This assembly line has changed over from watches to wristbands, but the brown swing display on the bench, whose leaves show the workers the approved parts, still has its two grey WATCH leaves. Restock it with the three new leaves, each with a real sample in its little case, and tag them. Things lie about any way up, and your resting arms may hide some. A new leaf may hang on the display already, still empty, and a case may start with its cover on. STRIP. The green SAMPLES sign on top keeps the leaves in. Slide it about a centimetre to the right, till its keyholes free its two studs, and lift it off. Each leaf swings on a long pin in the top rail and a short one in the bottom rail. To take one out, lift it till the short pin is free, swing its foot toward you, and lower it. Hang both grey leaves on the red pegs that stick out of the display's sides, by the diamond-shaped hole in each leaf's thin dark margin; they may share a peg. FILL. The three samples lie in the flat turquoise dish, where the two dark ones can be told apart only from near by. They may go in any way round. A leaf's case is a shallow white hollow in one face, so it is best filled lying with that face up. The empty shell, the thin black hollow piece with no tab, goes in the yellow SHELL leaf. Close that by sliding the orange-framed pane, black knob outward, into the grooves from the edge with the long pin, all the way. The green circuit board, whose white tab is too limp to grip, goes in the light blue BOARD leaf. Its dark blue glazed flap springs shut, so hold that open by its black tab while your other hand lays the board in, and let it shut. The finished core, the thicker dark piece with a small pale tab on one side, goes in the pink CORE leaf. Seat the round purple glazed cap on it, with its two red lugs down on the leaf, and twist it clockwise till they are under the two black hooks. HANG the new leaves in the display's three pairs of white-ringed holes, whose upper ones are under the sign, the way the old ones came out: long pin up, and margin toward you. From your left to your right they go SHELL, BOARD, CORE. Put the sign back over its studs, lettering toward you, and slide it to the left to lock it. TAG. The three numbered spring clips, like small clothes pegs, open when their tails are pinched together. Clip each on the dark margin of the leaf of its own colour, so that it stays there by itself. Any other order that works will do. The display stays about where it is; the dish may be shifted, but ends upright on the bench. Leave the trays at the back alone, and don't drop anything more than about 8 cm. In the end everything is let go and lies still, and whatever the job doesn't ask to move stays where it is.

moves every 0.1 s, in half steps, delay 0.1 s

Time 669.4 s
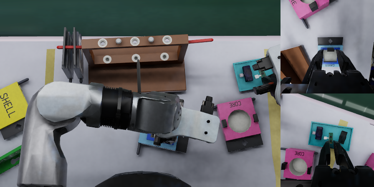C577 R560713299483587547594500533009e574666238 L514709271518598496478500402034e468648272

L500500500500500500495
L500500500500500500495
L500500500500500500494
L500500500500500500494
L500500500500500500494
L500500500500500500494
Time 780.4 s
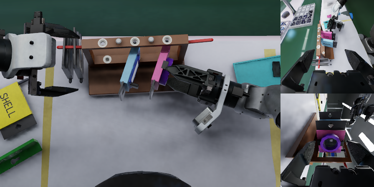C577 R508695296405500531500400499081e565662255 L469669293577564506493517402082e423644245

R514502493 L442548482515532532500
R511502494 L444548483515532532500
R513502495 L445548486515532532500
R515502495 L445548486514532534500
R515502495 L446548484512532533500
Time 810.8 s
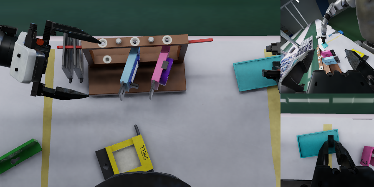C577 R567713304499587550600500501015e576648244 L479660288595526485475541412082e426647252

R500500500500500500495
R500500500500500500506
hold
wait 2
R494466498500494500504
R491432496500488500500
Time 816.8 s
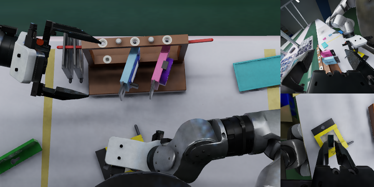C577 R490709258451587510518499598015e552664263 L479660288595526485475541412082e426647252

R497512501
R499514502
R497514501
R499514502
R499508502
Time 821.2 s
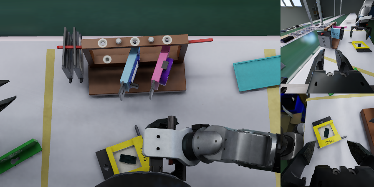C577 R498707261431572499502503600081e571659250 L436686286584520550549509413027e419655233

R508504506500490511500 L427532498481458499500
R508506506500488511500 L429526505485458500500
R507506503500488511500 L429530498480458500500
R507506503500488511500 L428532496480458502500
R508506501500490511500 L434532492478458501500
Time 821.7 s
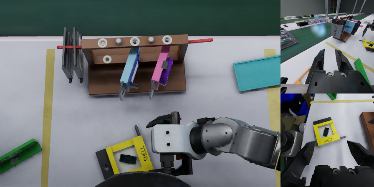C577 R500707262425566493493504600081e572659247 L422693286566527570573497432027e418657228

R508506501500490511500 L434532492475458503500e496488472
R508506501500488511500 L441532490474458504500e495482472
R508506501500488511500 L447526497476462505500
R506506500500488511500 L454520502478464506500
R505506498498488510500 L455522499475462507500
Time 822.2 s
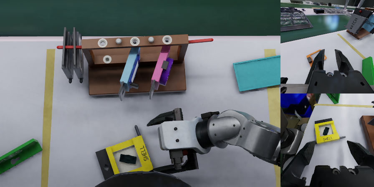C577 R501707262420559487485503599081e572660246 L410699285542542581590489458027e418653224

R504506500498486510500 L457524495471460507500
R507506499498486510500 L462526493471462507500
R507506499500492506500 L473522491479474504500
R507506499500492504500 L477522488476476505500
R505504498500492506500 L474520489475474507500e502476496
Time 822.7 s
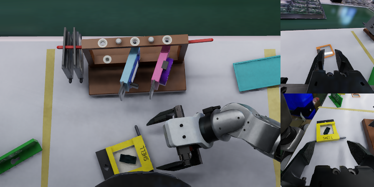C577 R501708263418553480477502597081e571662246 L404703286521555581598488483027e417646224

R505506498500492506500 L477518488477478508500e502480496
R505504498500492506500 L482510497482480507500
R503504497500492504500 L484500506483484510500
R503504499500492504500 L483506499481484509500
R503504499500494504500 L485510494484486506500
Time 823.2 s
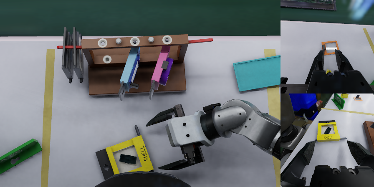C577 R502708263417550475472501596081e570664247 L400705286506568573600492500027e418642225

R504504500500494504500 L483510493482484507500
R505504498500494504500 L483508493479482509500
R505504498500492504500 L483508493476480510500
R504504500500494504500 L486508492482486507500
R504504500 L489506491490492504500
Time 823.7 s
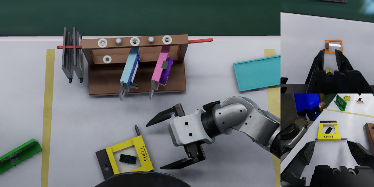C577 R502708263417547471467500594082e569665247 L399706286495576565599497512027e418640226

R503502499 L490504492494498504500
R503502497 L492502492
R503502499 L492502492
R503502499 L492502494
L493502495
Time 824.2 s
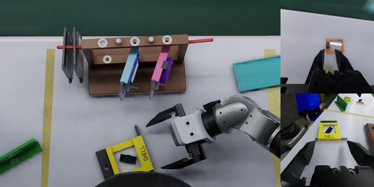C577 R503709263416546470466499594082e569666247 L398707285494577563599497513027e418639227

L495500496
hold
hold
hold
hold
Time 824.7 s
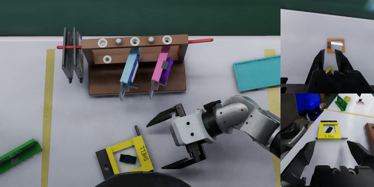C577 R503709263416546471466499594082e569666247 L398707285493577563599499513027e418640226

R495494496 L497504503501500503500
R490490492497498501500 L491506505502498505500
R483496489 L492512510
R476502490 L495516513
R480502491 L498512510
R483506493 L494512508
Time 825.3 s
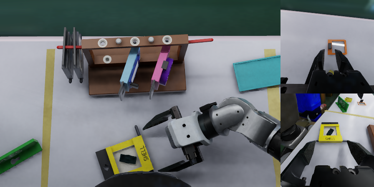C577 R500709261417546469466501594082e568666247 L397709287491576564599500514027e418643226

R483506493 L496510509
R482508492 L498512510
R487506495 L498508506
R492506494 L498506506
R497508497 L500508506
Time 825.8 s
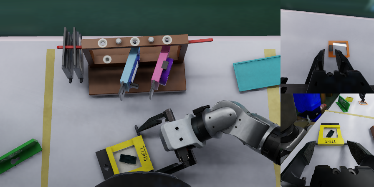C577 R498710260417546469465501594082e567668248 L396711288490577564599501514027e418647227

R497510497 L501510507
R499512497 L501512507
R497510497 L500510504
R499508497 L500508500
R499504497 L501504498
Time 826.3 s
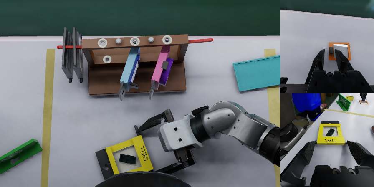C577 R497711260416545469465500594082e567669248 L395712290490576564599502514027e418649227

R499504497 L504502502
R499504497 L504502502
R500504496 L504502500
R501504498
R501504498
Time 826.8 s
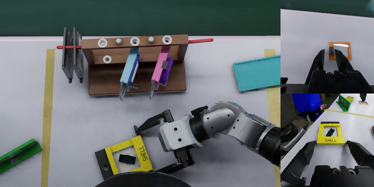C577 R497711260416545469465500594082e566669248 L396713290490577563599501514027e418650227

hold
hold
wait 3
R500502500501502498460
R500502500501502498460
R502502501501500498460
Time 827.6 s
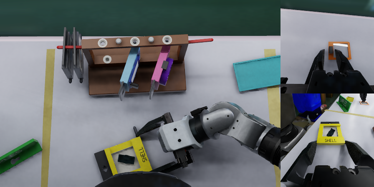C577 R497711260416545469465500594072e566669248 L396713290490577563599501514027e418650227

R502502501501500498460
R502502501501500498460
hold
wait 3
L499500502500500500474
L499500502500500500474
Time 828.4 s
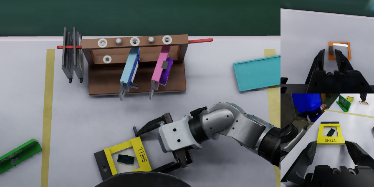C577 R497711260416545469465500594072e566669248 L396713290490577563599501514013e418649227

L500500500500500500488
L500502500500500500492
L500502500500500500492
L500500500500500500492
L511468505496506498492
L524434510493512497492
L549434523487524495492
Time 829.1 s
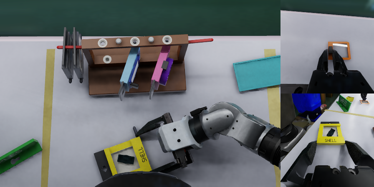C577 R497711260416545469465500594072e566669248 L396707290491578562599503510010e418648228

L571458532483530489492
L555488519484524491492
L549498507480526496492
L554494512481530499492
L548494514485526500492
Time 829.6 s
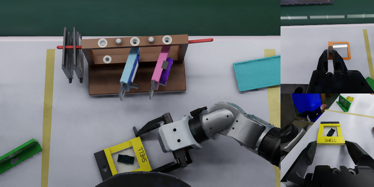C577 R497711260416545469465500594072e566669248 L411699298511582556599495488010e418645232

L548502500482526501492
L562502502485534500492
L556500506489530500492
L557500498491530501492
L568498494492532499492
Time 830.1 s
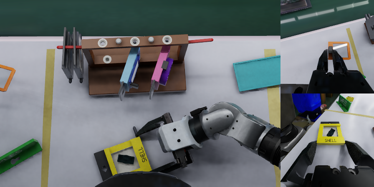C577 R497711260416545469465500594072e566669248 L421698299520587545595494469010e419647237

L566494497494530498492
L568496492496532498492
L573494485499532497492
L576492484501532498492
L576490480503532497492
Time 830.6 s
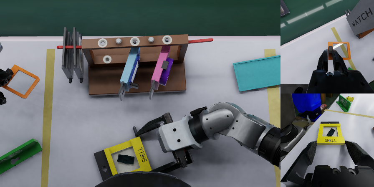C577 R497711260416545469465500594072e566669248 L436697297532587537585491448010e420647238

L580490475506532496492e499508493
L583488474507532494492e499510493
L586486475509532493492
L585486477510532496492
L591494469509534493492
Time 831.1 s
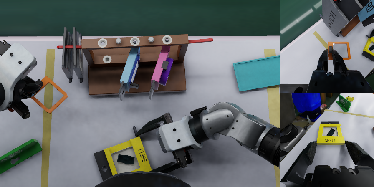C577 R497711260416545469465500594072e566669248 L452697291541586531571491431010e419648237

L563496479507524494492
L561502478507522494492
L570508477509524495492
L587512469509532493492
L584522470510534491492
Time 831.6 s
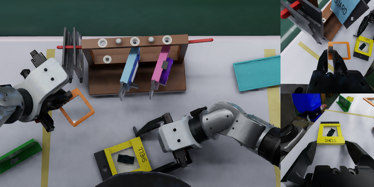C577 R497711260416545469465500594072e566669248 L466698286550582527557493418010e420652238

L575530475508532492492
L563530483509526493492
L549526486506522496492
L535524493506516496492
L526524494503512497492
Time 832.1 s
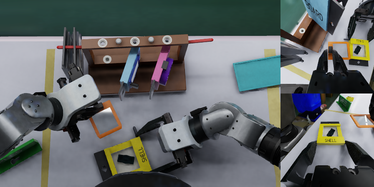C577 R497711260416545469465500594072e566669248 L478704282558579522542494409010e422659241

L520522498503510497492
L519520497503510499492
L517516496503508499492
L515512495501506498492e506520500
L515508495502506496492e507518499
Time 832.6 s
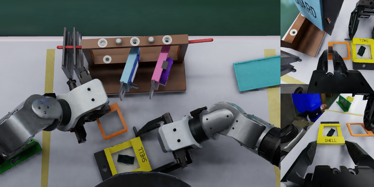C577 R497711260416545469465500594072e566669248 L480709282559578520538495408010e423662242

L513506499503506497492
L512504503505506498492
L515504500503506497492
L513504495502506496492
L511502494
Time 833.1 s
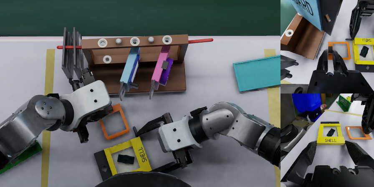C577 R497711260416545469465500594072e566669248 L481711282560578520536496407010e424664242

L510498496
L510498496
L510498496
L510496496
L508496497
L507496499
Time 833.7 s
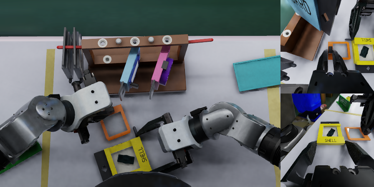C577 R497711260416545469465500594072e566669248 L482711282561577519535496406010e424665242

L504498500
hold
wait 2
L497500497
L494500493
L494500493
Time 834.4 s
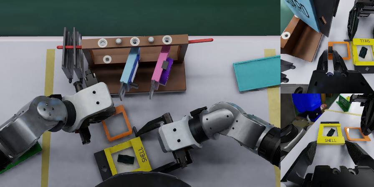C577 R497711260416545469465500594072e566669248 L483711281561577519534496406010e424665241

L491498496
L491496496501498498492
L491498496
L496498498
L499496502
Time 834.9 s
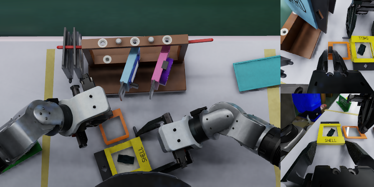C577 R497711260416545469465500594072e566669248 L481711280562576519534496406010e423664240

L497498503
L497498503
L497498503
hold
hold
hold
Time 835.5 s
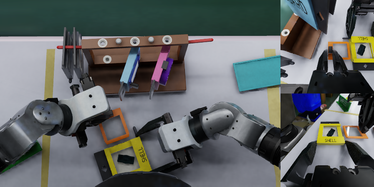C577 R497711260416545469465500594072e566669248 L481710280562576520534496406010e423664240

hold
L499502497
L502502496
L502500494
L504500495
L507500483
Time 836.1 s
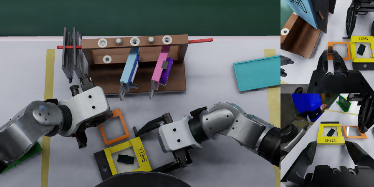C577 R497711260416545469465500594072e566669248 L481710280562576519535496406010e423664239

L511500474
L509498478
L509498480
L509500480
L510500476
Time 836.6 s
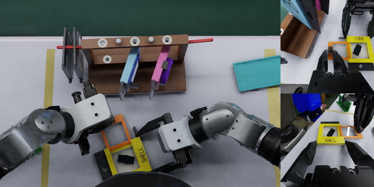C577 R497711259416545469465500594072e566669248 L482710276561576521535497407010e422664238

L508500482
L506500485
L506500485
L507500483
L507500483
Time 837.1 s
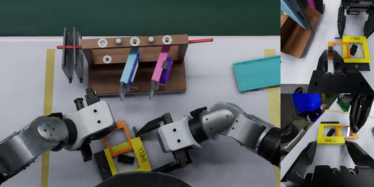C577 R497711259416545469465500594072e566669248 L483710274561576521536497407010e422664237

L507500483
L507500483
L506500485
L505500489
L504502491
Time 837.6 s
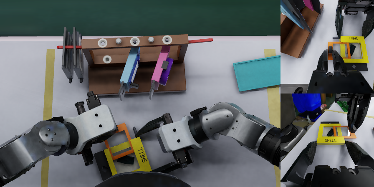C577 R497711259416545469465500594072e566669248 L484710272561576522536498407010e422664236

L504502491
L504502491
L504500491
L503500493
L503500493
L502500494
L502500496
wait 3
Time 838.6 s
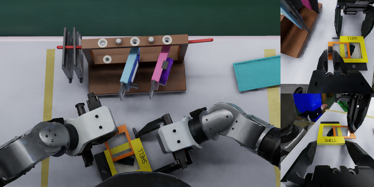C577 R497711259417545468464500593072e566669248 L484710272561577521535497406010e422664236

R500500504
L503500499500500500514
R500500504 L503500499500500500508
R500500504 L498502504502498501505
R500500504 L494502510505496504500
R502500505 L494502510
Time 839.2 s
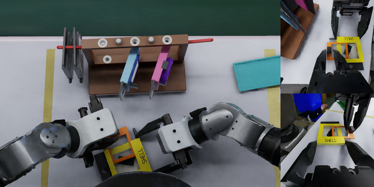C577 R497711259417545468464500593072e566669248 L485710270562576518534495406018e422664236

R502500505 L495502507
R500500504 L498500504
L504500491
R500500504 L509500478
R500500504 L513500469
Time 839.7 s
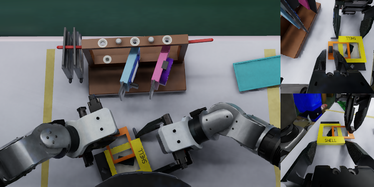C577 R497711259417545468464500593072e566669248 L485711270561577520535497406018e422664236

R502500505 L512498470
R502500505 L510498476
R500500504 L507498483
R500500504 L506498485
R502500505 L506500485
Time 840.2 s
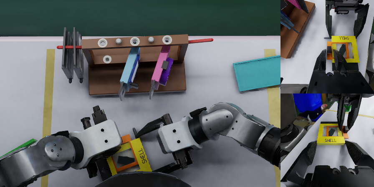C577 R497711259417545468464500593072e566669248 L486710265561577521535498406018e422664234

R502500505 L506500485
R500500504 L506500485
R500500504 L505500483
R500500504 L505500483
R500500504 L504500486
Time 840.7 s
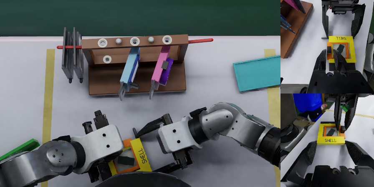C577 R497711259417545468464500593072e566669248 L487710263561577521535498406018e422665234

R500500504 L502500490
R500500504 L501502492
R500500504 L500502494
R500500504 L500502494
R502500505 L502502496
R500500504 L502500496
R500500504 L502500496e498492504
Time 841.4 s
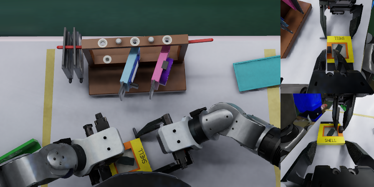C577 R497711259417545468464500593072e566669248 L488710262561577520535497406018e421665233

R500500504
R502500505
R502500505
R500500504
hold
